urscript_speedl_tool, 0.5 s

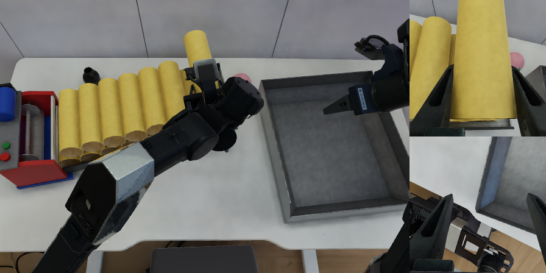R 275 557 357, -41 87 26, 89 32 33, 75. L 12 623 455, -13 43 89, 98 -11 19, 54. Camera 863, 1 88 47, 100 -1 0

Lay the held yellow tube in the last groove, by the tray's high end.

speedl(in_tool([-0.001, 0.000, 0.001, 0.01, -0.01, 0.00]), a=5) # right
rq_move(55) # right
speedl(in_tool([-0.082, -0.021, 0.047, 0.01, -0.14, -0.01]), a=5) # left
rq_move(146) # left
